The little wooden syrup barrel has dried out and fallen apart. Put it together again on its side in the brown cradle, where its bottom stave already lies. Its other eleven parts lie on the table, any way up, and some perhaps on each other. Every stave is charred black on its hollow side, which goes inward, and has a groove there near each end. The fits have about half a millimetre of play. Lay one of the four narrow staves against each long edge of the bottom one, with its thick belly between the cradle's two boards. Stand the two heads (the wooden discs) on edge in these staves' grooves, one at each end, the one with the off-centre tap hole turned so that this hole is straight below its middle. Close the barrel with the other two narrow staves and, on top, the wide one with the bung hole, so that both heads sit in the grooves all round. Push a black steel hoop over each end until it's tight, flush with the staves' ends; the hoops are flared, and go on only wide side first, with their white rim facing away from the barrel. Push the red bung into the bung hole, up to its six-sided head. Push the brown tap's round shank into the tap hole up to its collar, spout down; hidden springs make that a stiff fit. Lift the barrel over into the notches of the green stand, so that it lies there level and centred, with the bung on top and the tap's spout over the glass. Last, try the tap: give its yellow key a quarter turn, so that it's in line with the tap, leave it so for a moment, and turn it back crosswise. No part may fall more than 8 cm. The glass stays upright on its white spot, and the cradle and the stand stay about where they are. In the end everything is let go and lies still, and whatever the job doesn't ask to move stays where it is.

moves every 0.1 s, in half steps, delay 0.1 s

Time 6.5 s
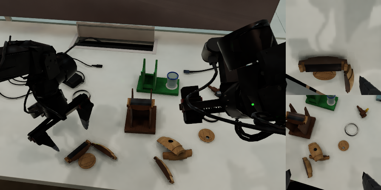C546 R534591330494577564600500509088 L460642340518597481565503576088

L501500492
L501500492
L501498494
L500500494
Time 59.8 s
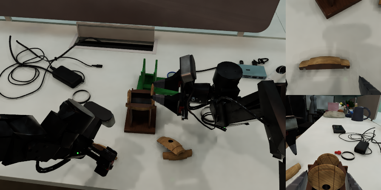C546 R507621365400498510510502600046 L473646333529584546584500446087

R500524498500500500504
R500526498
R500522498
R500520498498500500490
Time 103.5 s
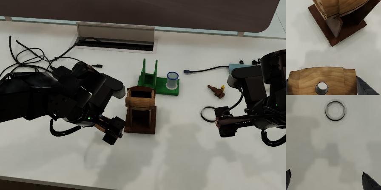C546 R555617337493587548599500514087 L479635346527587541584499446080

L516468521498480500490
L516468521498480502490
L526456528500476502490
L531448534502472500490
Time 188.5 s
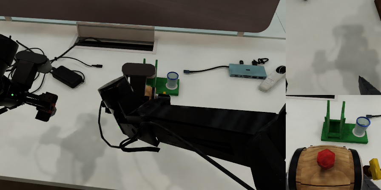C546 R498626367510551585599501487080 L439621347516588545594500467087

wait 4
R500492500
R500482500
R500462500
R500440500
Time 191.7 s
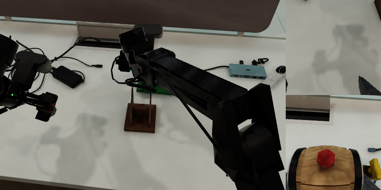C546 R504623402513554583599500485080 L439621347516588545594500467087

R500480504508502501490
R500478504506502501490
R500478502506502501490
R500478502506502501490
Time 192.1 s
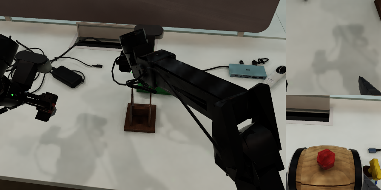C546 R504623403513553584599500485080 L439621347516588545594500467087

R500478502506502501490
R500478502506502501490
R500480502506502501490
R500482502
R502482504
R502484504
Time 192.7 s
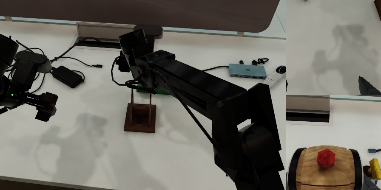C546 R504623402513552584599500485080 L439621347516588545594500467087

R504488504
R502492502
R502494502
hold
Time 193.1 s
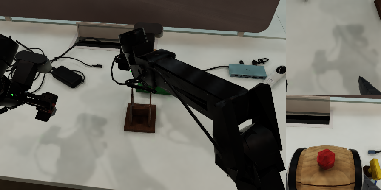C546 R504622403513551585599501484080 L439621347516588545594500467087

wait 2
R500504502
R500508502
R500514502
R500522502498502500490
R502524500
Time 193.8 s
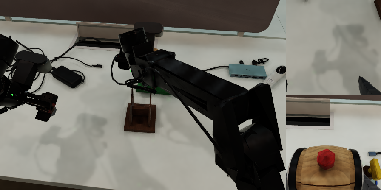C546 R504621403513550586599502484080 L439621347516588545594500467087

R502526500
R500528500
R500528500
R500526498
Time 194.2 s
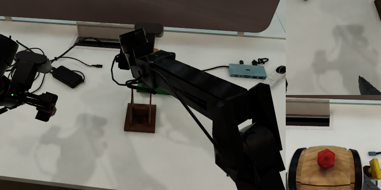C546 R504622403513550586599502484080 L439621347516588545594500467087

R500524498
R500522498
R502522500
R502518500
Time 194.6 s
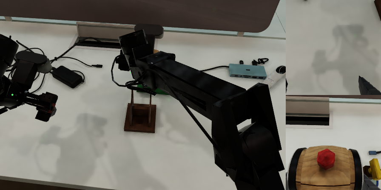C546 R504623403513550585599502483080 L439621347516588545594500467087

R500510498
R498506498
R500506498
R500506500
R500506500
R500504498
R500504498
R500506498
R500504498
R498504500
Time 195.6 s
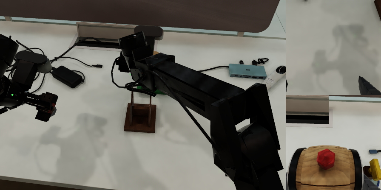C546 R504624403514550585599502483080 L439621347516588545594500467087

R500504498
R500504498
hold
R500504500
R500504498
R498504498
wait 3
R500504500498498500514
R500504500498498500509
R500502500498500500507
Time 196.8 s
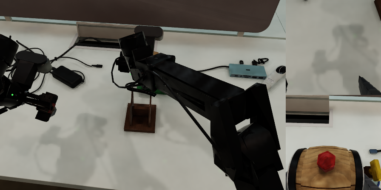C546 R504624403513551585599502484084 L439621347516588545594500467087

hold
hold
hold
R497494492
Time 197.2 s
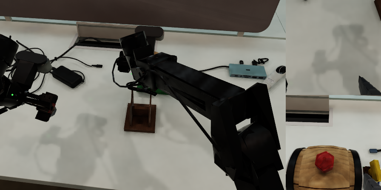C546 R504625403513552585599502484087 L439621347516588545594500467087

R495490484
R495476468 L519498516504506496460
R498460456 L539496533505512492460
R507452459506498501500 L556492550509518487460
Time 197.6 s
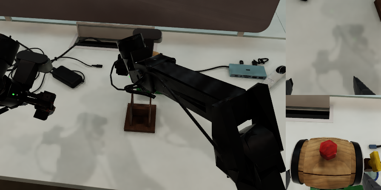C546 R503624399514553584599501484087 L441622349517588545594500466064

R511458465506498503500 L565488555511522485460
R512464473506498503500 L562488551513522487460
R519472482512496505500 L562488549513522487474
R523480492516494505500 L565488553513522487493
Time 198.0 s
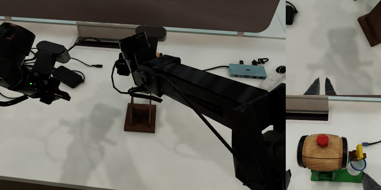C546 R505618392512550586599502485087 L451621358529583547589495455004

R524486500519492506500 L565488555513524485500
R526486504521490506500 L567488553513524485500
R526486504523488506500 L567486553515524485500
R524486504524488504500 L566486551515524485500
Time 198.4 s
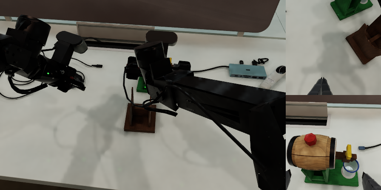C546 R511618391507542590599506489087 L462620368541577548582491443000

R524486504524490504460 L566486551515524487500
R524484504526490502460 L568484550515526487500
R522484502526490502460 L566484549515526487500
R519488506526490502465 L564486549515524487500
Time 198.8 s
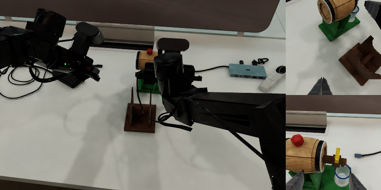C546 R517619391502530595600508496048 L473619379554570547572490432000

R517492509524492500478 L566486549517524487500
R517496509522492500492 L566486547517524487500
R509510511514494499500 L566484547517526487500
R501514516510496499500 L566482547517526487500
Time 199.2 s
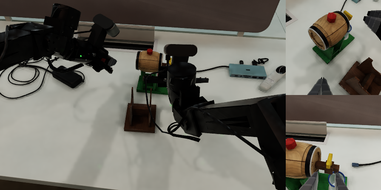C546 R521619393498518598600508500020 L485619389564562545562492422000

R497516516508496499500 L562484543515524487500
R497506510506496500500 L555486536513522487500
R496494504506496500500 L549488530513520489500
R498490502 L542488523511516491500
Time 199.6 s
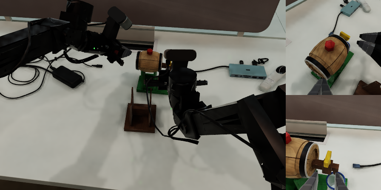C546 R521623394497516599600507502020 L494618397573555541552494415000

R498494502 L536488517509514493500
R498496502 L529488514507512493500
L518492504504510496500
L516496501504508496500
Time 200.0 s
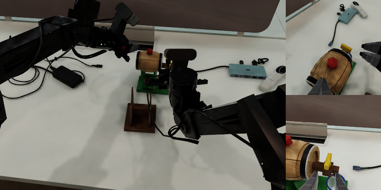C546 R521622395496514599600507503020 L500617402578549539546497411000

L518494502504508496500
L521492506506508496500
L520492504506510496500
L518494504504510496500
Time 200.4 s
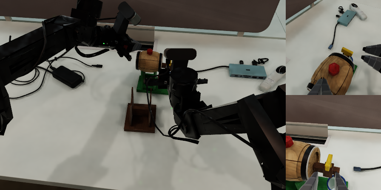C546 R521622395496513599600507503020 L502617404580547538544499410000

L516496503502508496500
L512496497502506498500
L510496495
L508494495
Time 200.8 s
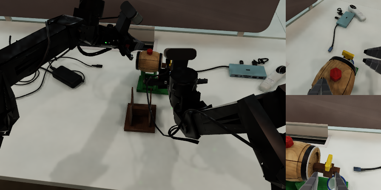C546 R521622395496513599600507503020 L503617405581546536541499409000

L508494495
L506494496
L506496496
L506496496
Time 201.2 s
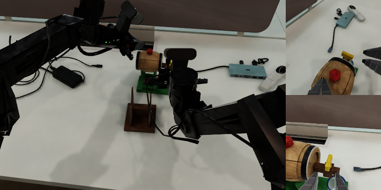C546 R521622395496513599600507503020 L504616405581546536541500409000

L504498498
hold
hold
hold
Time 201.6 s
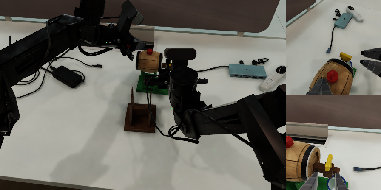C546 R521622395496513599600507503020 L504616405582546535540499408000

R501504508498502502500 L500504500
R501506516 L498512500
R502510522 L498520500
R502514526496500502500 L498522500
R499510516 L498510502
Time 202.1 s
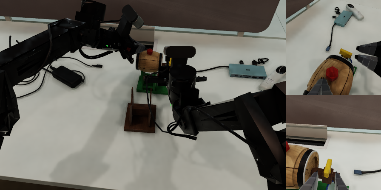C546 R521622398496513599600508503020 L504620404582546535540499408000

R499508514 L498504502
R499506516 L498504500
R497508514 L498504500
R499508510 L496506500
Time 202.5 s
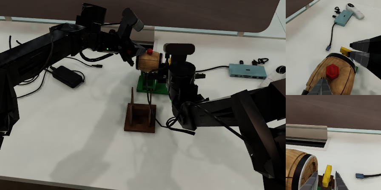C546 R520623401496513599600509503020 L505621405582545535539500408000

R501506510 L496508498
R500506506 L496508498
R500506502 L496508498
R500504500 L496508498
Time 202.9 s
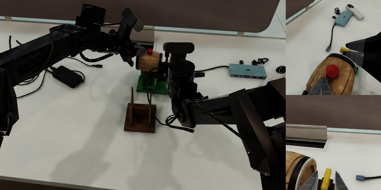C546 R520623403496513599600509503020 L505621405583544535539500408000

L496508498
R500504500498500500488 L496508498
R500504500498500500488 L496508500
R500502500498500500494 L496508500
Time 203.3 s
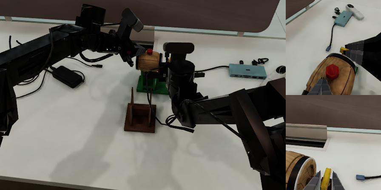C546 R520623404496514599600509503010 L505621405583544535539500408000

L496508500
L498508500
L498506500
L498506500
L498506500
R500502500500492500500 L498506500
R500500500500484500508 L498506500
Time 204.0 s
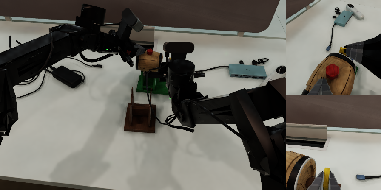C546 R520624404496514599600509503007 L505621405582544535539500408000

R498500498502472498500 L498504500
R496500498502464496500 L498504500
R496498496504460496500 L498504500
R496500496503458494500 L498504500
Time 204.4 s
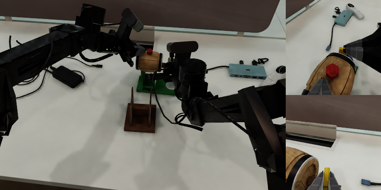C546 R520624404481514597598509518007 L504621405582544535539500408000

R496500496505458494500
R496500496506458496500 L498504500
R496500496506458496500
R496500496506458496500
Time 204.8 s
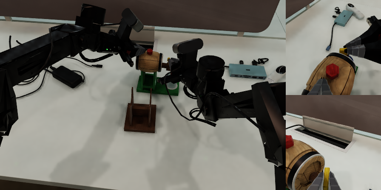C546 R521624403453512587588507546007 L504621405582545535539500408000

R496500496503458494500
R496500496503458494500
R496500496504458496500
R496502494506456496500
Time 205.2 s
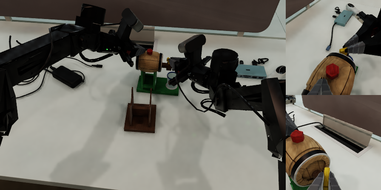C546 R521623402432512572573504568007 L504621405582545535539500408000

R495502492506456496500
R495502492506458496500
R495502492504458496500
R497502492504458496500
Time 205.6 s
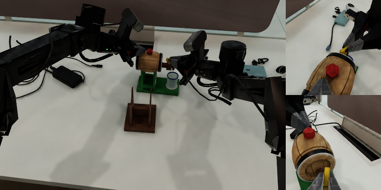C546 R521623402415512552552501585007 L504621405582545535539500408000

R497502492504462496500
R497502492504466496500
R497502492504470496500
R497500492504474498500
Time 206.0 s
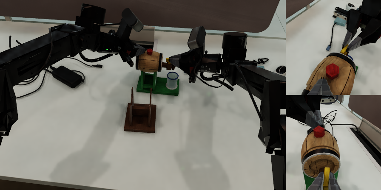C546 R522623402406513531531499595007 L504621405582545535539500408000

R497502490502480500500
R497502490502484502500
R499500492500490502500
R499500492500494502500
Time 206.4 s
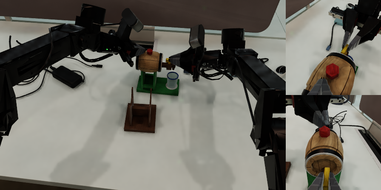C546 R522623401403514521521498598007 L504621405582545535539500408000

R500500494
R500500496
R500500496
R500500496
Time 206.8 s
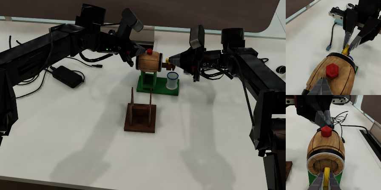C546 R522623401403513520520498598007 L504621405582545535539500408000

hold
hold
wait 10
R498500500500504500500
R496500502500508498500
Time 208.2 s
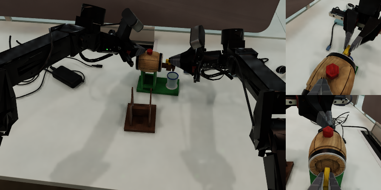C546 R522624400403512519519498598007 L504621405582545535539500408000

R499498506498518496500
R499498506498524498500
R499496508498528500500
R499496508498532502500
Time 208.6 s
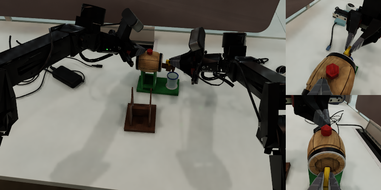C546 R522624400405513528528498596007 L504621405582545535539500408000

R497496508496538504500
R499496508496542504500
R497494508496544504500
R497494508496544504500
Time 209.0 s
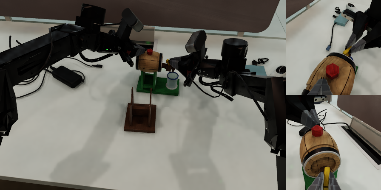C546 R521624400413513548549500587007 L504621405582545535539500408000

R499494508498544504500
R499494506498544504500
R498494504499544506500
R498494504499544506500
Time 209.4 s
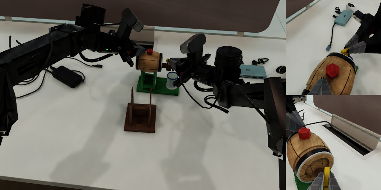C546 R521624402429513569570502571007 L504621405582545535539500408000

R498494502499544506500
R498494502498544504500
R498494502498544504500
R498494500499544506500
